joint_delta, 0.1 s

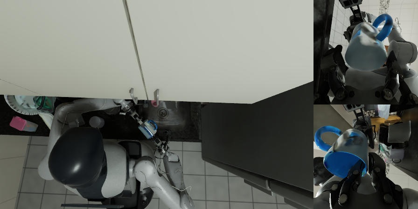R joints 16 45 -65 -126 63 -46 47, 203 -242 319, 71 65 27, 8 30 -95, 7. L joints 157 96 -143 -70 -104 -29 -64, 246 -210 372, -69 -68 -24, -20 -14 97, 88. Camera 158 -301 1424, 22 1 -98, 4 -100 0

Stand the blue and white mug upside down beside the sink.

R503505500500499505503493 L500500500500500500500459
